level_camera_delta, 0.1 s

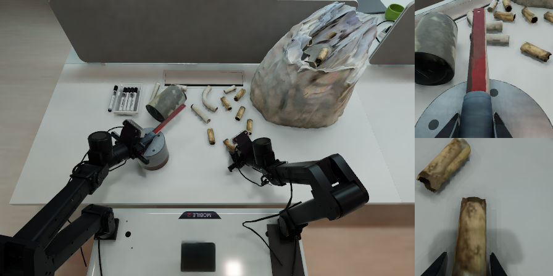R 120 863 450, -49 61 62, 79 0 62, 33. L -200 745 433, 56 43 70, 78 2 -63, 26. Camera 879, 1 86 51, 100 -1 0

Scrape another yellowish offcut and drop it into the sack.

R498497503510504507501 L500506496497501500474
